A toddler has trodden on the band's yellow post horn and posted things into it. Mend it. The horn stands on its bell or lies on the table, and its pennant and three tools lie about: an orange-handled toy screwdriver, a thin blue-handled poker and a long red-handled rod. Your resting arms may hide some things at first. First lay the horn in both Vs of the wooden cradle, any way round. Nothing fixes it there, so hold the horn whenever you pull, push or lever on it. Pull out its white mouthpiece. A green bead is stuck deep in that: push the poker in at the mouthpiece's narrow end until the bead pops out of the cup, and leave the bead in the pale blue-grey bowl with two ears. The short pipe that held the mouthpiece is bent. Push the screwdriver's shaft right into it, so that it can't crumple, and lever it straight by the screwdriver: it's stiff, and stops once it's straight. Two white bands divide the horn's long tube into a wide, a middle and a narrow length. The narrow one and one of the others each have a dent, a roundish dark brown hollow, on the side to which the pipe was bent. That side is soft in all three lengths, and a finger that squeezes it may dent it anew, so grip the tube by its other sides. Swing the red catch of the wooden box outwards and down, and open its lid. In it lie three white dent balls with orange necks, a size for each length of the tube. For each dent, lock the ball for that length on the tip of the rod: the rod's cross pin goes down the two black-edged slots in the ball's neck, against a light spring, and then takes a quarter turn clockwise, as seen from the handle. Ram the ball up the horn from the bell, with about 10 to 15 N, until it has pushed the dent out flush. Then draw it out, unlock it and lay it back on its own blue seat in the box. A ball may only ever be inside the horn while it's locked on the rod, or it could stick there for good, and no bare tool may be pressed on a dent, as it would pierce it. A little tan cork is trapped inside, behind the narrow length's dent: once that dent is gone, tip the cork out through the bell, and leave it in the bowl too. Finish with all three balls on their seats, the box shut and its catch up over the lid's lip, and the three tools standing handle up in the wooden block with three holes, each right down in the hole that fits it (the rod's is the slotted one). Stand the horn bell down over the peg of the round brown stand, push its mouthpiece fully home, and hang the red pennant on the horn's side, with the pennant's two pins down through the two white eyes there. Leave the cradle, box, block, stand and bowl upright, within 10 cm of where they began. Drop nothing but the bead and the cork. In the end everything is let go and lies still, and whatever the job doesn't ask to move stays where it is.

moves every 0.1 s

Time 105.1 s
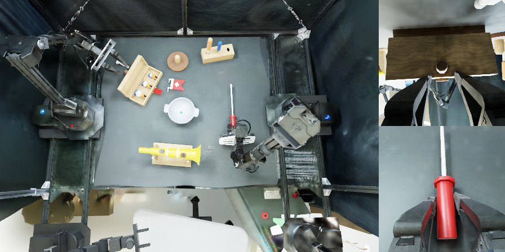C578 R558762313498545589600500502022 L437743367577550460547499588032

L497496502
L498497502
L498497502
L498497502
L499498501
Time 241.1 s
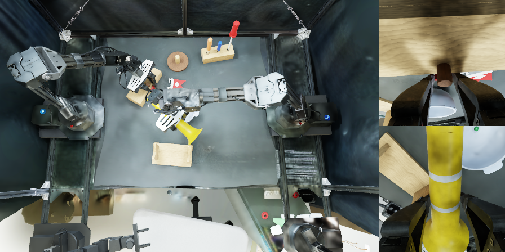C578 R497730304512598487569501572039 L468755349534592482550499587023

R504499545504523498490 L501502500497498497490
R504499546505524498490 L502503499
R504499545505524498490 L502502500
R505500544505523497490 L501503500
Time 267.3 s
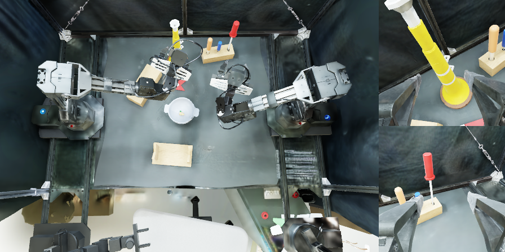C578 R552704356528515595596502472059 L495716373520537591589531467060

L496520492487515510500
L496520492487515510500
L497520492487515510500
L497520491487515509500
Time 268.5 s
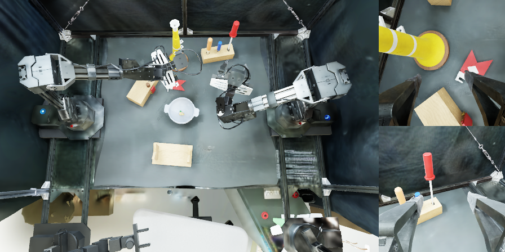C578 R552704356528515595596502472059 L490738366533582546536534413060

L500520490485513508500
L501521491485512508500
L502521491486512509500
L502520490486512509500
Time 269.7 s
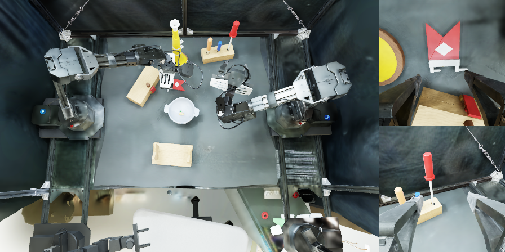C578 R552704356528515595596502472059 L486756359511599499487501401060

L506508497
L507508498
L508508498
L508508498
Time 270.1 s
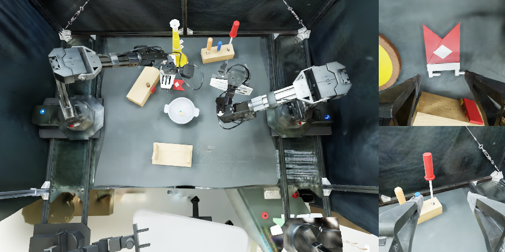C578 R552704356528515595596502472059 L486759359510600498486500401060

L508505498
L507502498
L506501498
L507499498
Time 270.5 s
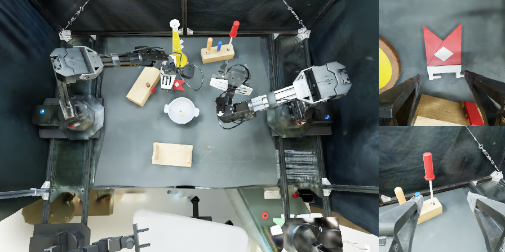C578 R552704356528515595596502472059 L487760359510599498487500401060

L507499498
L505500498
L503500498
hold
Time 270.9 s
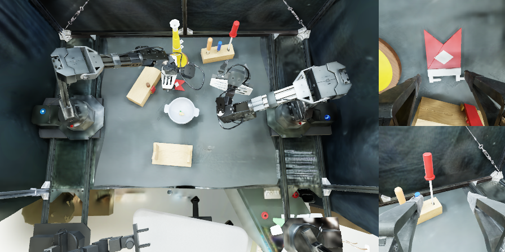C578 R552704356528515595596502472059 L488760359511599498487499401060

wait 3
L501502498
L501504497499501500500
L501506498
L500508499
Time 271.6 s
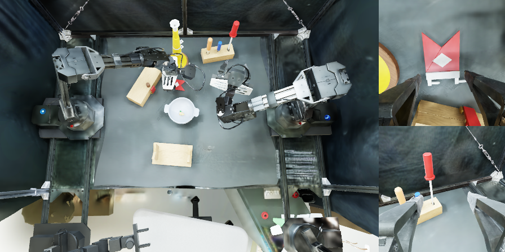C578 R552704356528515595596502472059 L489761358512599497487498401060

L500509500
L499509500
L498507499
L497504499
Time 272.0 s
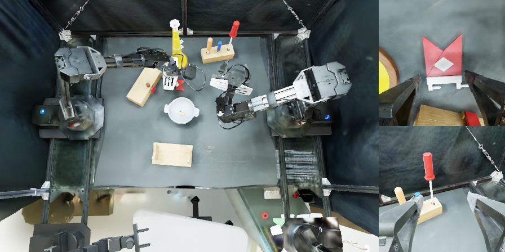C578 R552704356528515595596502472059 L489763358512599497487499401060

L496504499
L496503499
L496503499
L496503499
L496503499
L497502499
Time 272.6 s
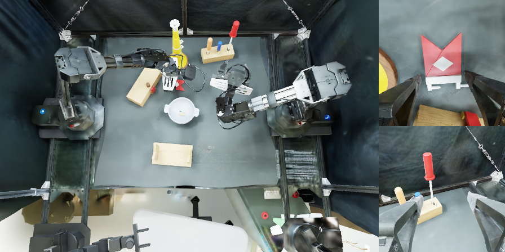C578 R552704356528515595596502472059 L489763358512599497486498401060

hold
hold
hold
L500500500500500500460
L500500500500500500460
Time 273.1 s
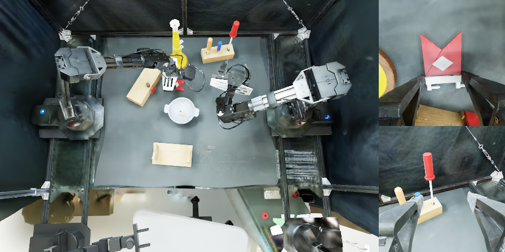C578 R552704356528515595596502472059 L489764358512599497486498401051

L500500500500500500460
L500500500500500500460
L500493501500500500460
L500486501
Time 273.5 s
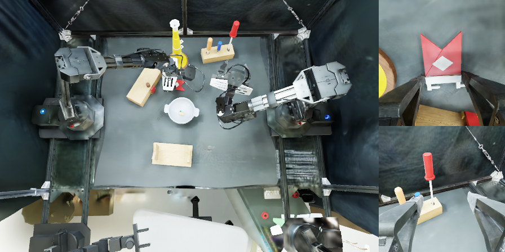C578 R552704356528515595596502472059 L488763358511599496486498401051

L501471500502500500490
L505456502504499499490
L514440503512498498490
L519434504518498498490
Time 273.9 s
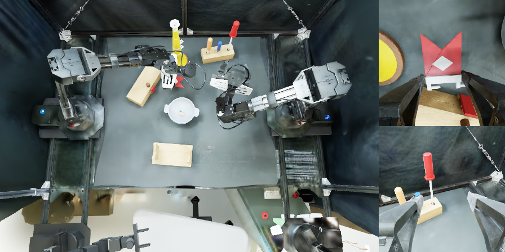C578 R552704356528515595596502472059 L488752358508600503488504401051

L523433508523498496490
L523436512524497495490
L522440520524496494490
L521443524524495493490
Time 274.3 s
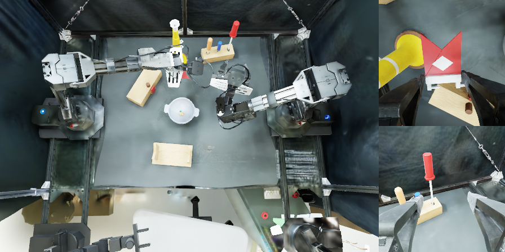C578 R552704356528515595596502472059 L495734362510595530492530405051

L521446527525495491490
L521447527525495491490
L520449526524495491490
L520452526524494491490
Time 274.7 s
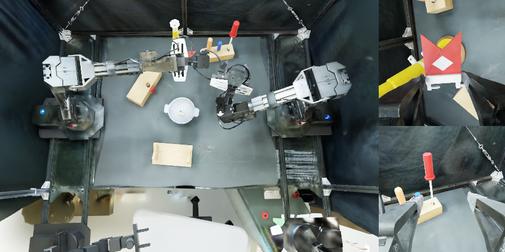C578 R552704356528515595596502472059 L501719370514582555502556417051

L518460526524493491490
L518465526524493492490
L518469529523493492490
L519472532524493492490
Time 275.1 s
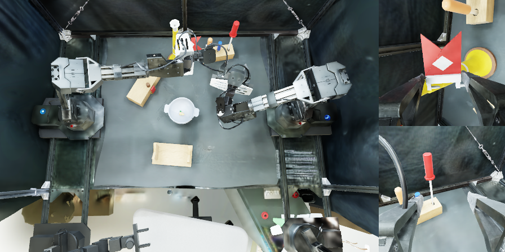C578 R552704356528515595596502472059 L506711379514564576513575435051

L519479537524495494490
L518484540524496495490
L513488530517497496490
L509494533516497498490
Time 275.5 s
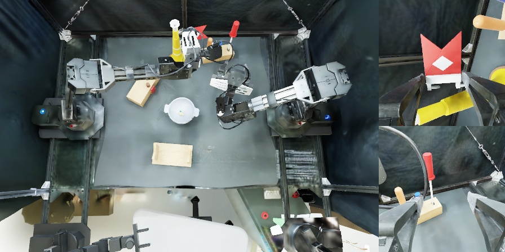C578 R552704356528515595596502472059 L511709388513546588517586452051

L509499537518498500490
L507500534517498500490
L503507530517498502490
L501514527518499505490
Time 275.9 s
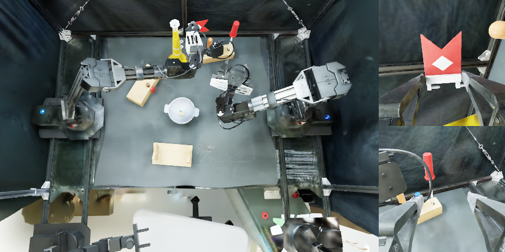C578 R552704356528515595596502472059 L514714399510528595514595471051

L500511520515499504490
L494513509514499505490
L491512501513498505490
L490513497512499505490
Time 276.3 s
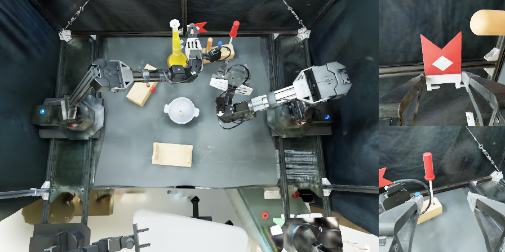C578 R552704356528515595596502472059 L512722403506515599506599485051

L493508495511500504490
L497503495508500502490
L498500494507500501490
L497499494506500500490
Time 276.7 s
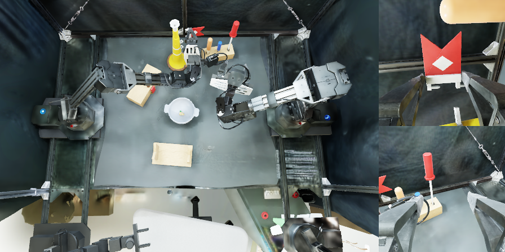C578 R552704356528515595596502472059 L510726401505508600501600492051

L497498493506501500490
L498497493506501499490
L498498493506501500490
L498497493505501500490
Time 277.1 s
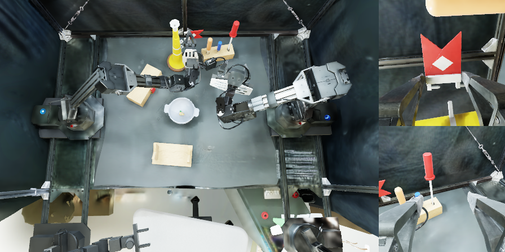C578 R552704356528515595596502472059 L508728399506504600498600496051

L498496494505500499490
L499494496504500498490
L500494497503500498490
L501494498502501498490
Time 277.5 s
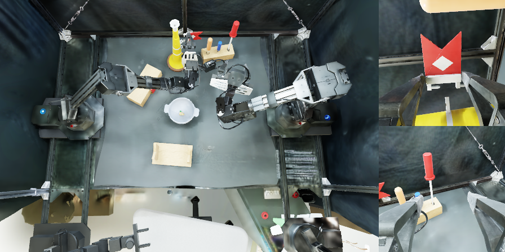C578 R552704356528515595596502472059 L508728398505502600497600498051

L501493499502501498490
L501493499502501498490
L501492499502500497490
L501492499
